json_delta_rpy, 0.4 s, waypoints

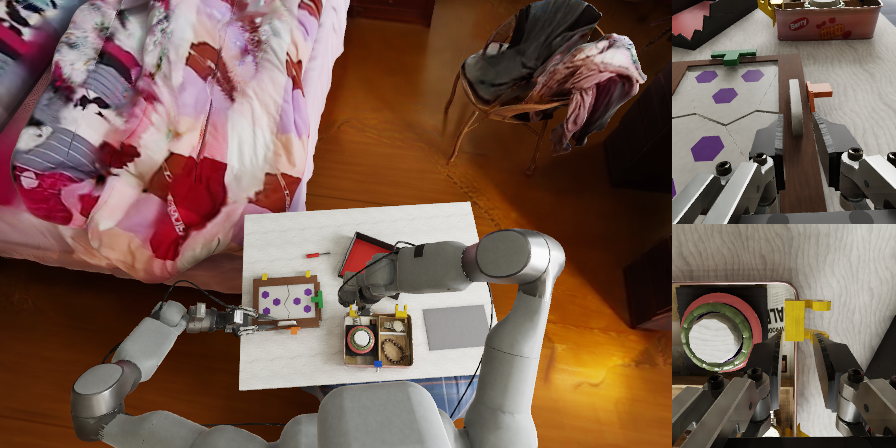R 387 -30 123, 2 14 -99, 100 -9 0, 23. L 374 228 77, 0 -90 -43, -100 0 0, 19. Camera 49 49 1391, 44 -2 -90, -6 -100 -1

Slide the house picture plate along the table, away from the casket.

{"right": {"position": {"x": 2.7, "y": -28.0, "z": 0.6}, "rotation": {"roll": -0.4, "pitch": 0.5, "yaw": -6.8}, "grip": 0.64}, "left": {"position": {"x": -0.1, "y": 0.1, "z": 0.0}, "rotation": {"roll": 0.4, "pitch": 0.2, "yaw": 0.1}, "grip": 0.20}}
